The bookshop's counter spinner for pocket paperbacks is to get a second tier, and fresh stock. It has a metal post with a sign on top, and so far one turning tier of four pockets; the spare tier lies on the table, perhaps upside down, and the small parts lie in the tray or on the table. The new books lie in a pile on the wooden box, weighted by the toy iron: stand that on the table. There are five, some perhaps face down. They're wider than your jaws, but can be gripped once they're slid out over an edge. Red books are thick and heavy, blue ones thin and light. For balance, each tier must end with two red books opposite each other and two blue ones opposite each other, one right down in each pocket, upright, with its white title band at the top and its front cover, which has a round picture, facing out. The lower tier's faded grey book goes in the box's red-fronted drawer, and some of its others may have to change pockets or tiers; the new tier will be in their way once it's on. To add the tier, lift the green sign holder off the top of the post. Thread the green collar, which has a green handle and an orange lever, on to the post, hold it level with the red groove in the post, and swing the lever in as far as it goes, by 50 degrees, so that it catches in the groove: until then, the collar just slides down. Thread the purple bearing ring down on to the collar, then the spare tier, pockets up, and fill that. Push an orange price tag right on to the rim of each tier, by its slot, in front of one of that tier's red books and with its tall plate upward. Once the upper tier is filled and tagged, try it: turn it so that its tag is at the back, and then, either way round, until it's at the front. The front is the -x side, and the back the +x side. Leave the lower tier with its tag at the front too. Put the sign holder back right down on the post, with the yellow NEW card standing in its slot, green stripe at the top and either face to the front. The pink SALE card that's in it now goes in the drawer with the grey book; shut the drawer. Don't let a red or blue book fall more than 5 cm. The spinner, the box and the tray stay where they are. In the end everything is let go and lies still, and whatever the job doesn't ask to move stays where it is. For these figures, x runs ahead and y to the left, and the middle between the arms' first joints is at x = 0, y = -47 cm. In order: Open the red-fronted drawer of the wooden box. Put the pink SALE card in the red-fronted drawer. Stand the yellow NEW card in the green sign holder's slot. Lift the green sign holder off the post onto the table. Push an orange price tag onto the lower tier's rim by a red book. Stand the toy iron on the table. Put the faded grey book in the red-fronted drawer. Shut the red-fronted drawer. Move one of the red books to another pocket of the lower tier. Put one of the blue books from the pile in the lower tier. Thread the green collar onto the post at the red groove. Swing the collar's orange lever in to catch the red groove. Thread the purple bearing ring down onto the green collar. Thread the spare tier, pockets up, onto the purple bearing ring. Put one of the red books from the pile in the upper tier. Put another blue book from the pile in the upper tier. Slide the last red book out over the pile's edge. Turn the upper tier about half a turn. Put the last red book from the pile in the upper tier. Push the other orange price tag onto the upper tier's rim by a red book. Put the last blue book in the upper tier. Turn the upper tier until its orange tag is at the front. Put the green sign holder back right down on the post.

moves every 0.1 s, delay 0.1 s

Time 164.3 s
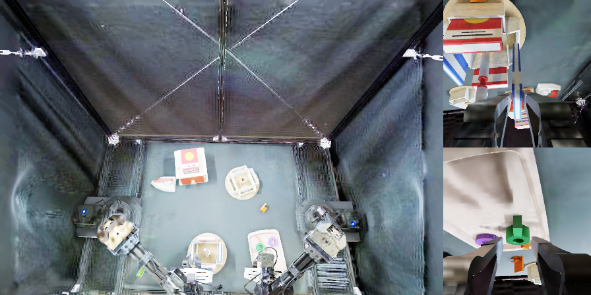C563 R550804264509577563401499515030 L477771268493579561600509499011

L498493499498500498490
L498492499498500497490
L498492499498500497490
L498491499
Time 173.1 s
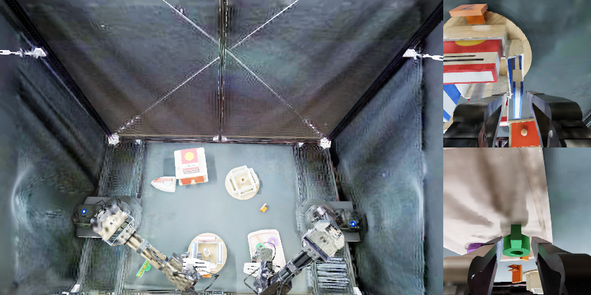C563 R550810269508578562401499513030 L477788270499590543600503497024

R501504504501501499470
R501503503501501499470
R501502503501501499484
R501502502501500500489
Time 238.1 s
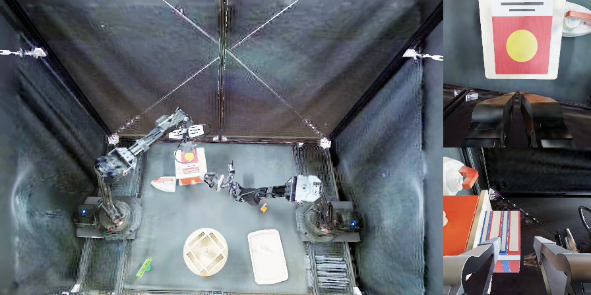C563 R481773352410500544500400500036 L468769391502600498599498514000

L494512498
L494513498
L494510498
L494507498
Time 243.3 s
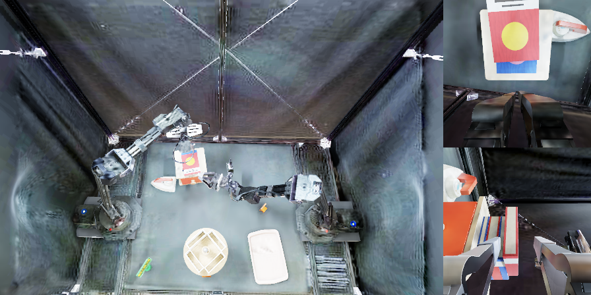C563 R479772352408500539500400500036 L467762388500600496599500514000

R491506510500499499500
R491506508
R492506510
R495506510
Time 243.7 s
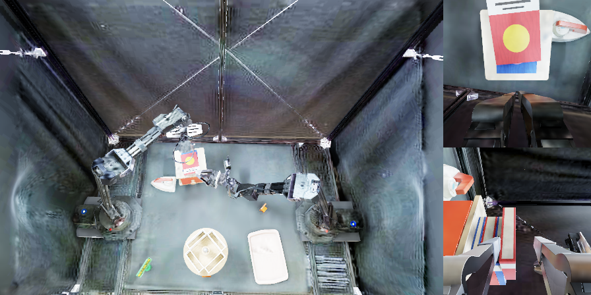C563 R476772353407499537501400499036 L467762388500600496599500514000

R495506511
R494506511
R495505511
R498505509
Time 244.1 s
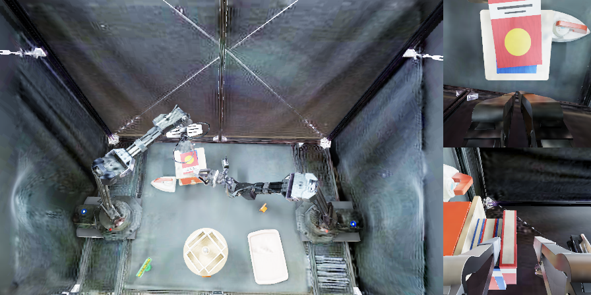C563 R474772354407499537500400499036 L467762388500600496599500514000

R499505508
R500505508
R500505508
R500505508500501499463
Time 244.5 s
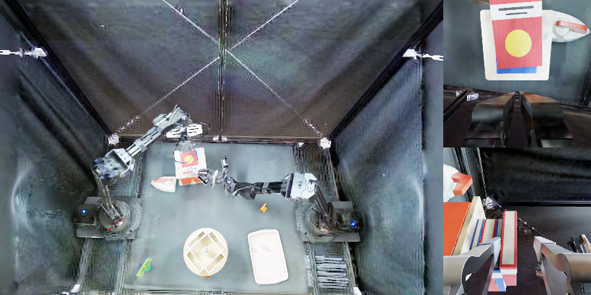C563 R474772355407499537500400499036 L467762388500600496599500514000

R500503506500501499463
R500501503500501500478
R500501501500500500483
R500501500500500500483
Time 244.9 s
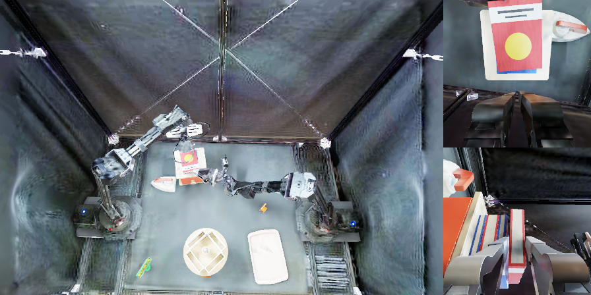C563 R474773356408500538500400499017 L467762388500600496599500514000

R500501500500500500483
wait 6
R502500498
R503500495
R504500492
R505500488
R504500489
R504499487
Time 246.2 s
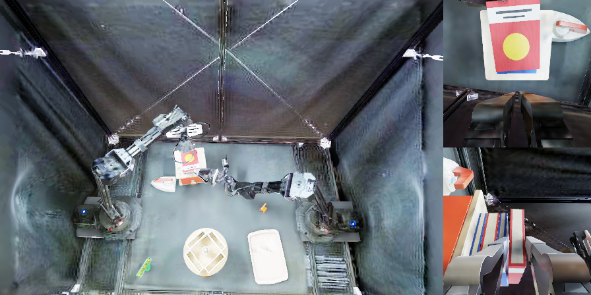C563 R475773357408499539500400499017 L467762388500600496599500514000

R505500486
R504500486
R502500488
R501500490
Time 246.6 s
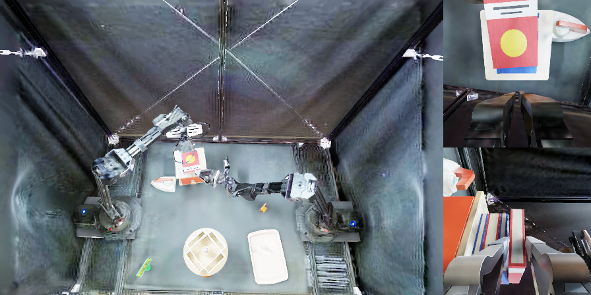C563 R476774355408499540500400499018 L467762388500600496599500514000

R501499489500498499519
R501499489500498499519
R501498490500498499515
R501496494
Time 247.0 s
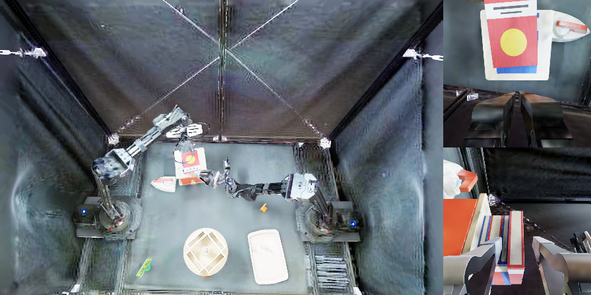C563 R476774354408500539500400500033 L467762388500600496599500514000

R501498498
hold
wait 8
L500511497500498500500
L500522495500496500500
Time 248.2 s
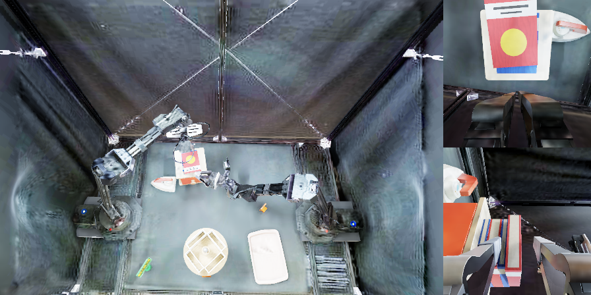C563 R476774353408500538499400499035 L467762388501600497599500514000

L499530493500495501500
L498530493500495501500
L499521493500497500500
L499514493
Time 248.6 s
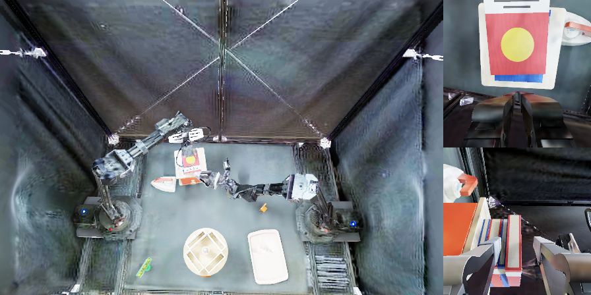C563 R476774353408500538499400499035 L468772387501600497598500519000

L499507490
L499503487
L500501484
L501499482
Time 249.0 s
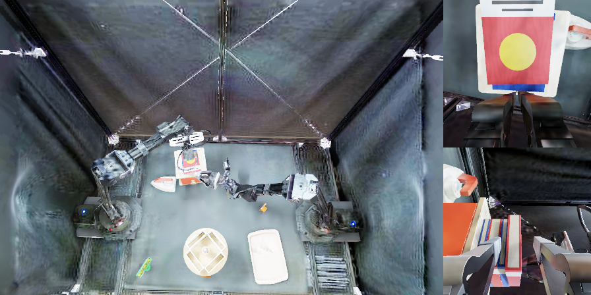C563 R476774353408500538499400499035 L468775384500600497598500520000

L501499484
L500498486
L500498491
L499496495
